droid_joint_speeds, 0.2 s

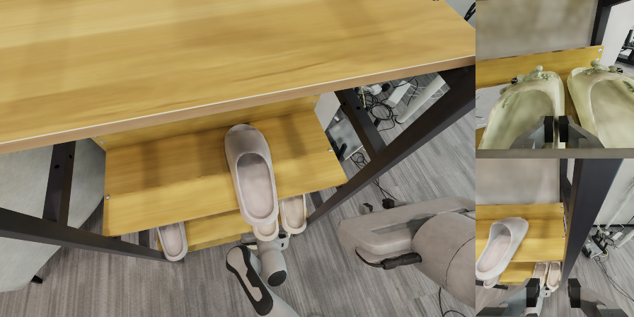R joints 9 -38 -3 -94 -6 96 50, 341 -245 817, 64 0 -77, -1 -100 0, 31. L joints 73 -54 -117 -136 -6 197 -10, 481 -127 160, 81 -7 -58, -13 -99 -7, 6. Camera 290 12 1216, 44 -9 -89, -22 -98 -1

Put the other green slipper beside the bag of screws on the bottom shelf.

[0.00, 0.00, 0.00, 0.00, 0.00, 0.00, 0.00, 0.59, 0.05, -0.04, -0.02, 0.07, 0.00, -0.02, -0.01, 1.00]
